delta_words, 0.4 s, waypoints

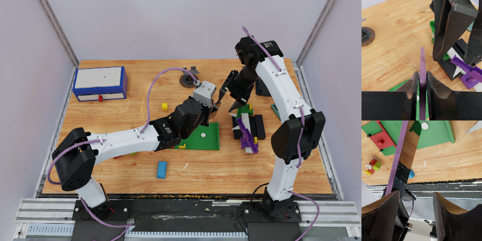R 140 725 511, -31 95 7, 82 30 -49, 45. L 86 727 504, 54 26 80, 83 -4 -55, 8. Camera 958, -2 85 52, 100 2 0

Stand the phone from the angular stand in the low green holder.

R right 0 close 1 L up 3 near 31 tipaway 16 ccw 2 tipleft 7 close 7
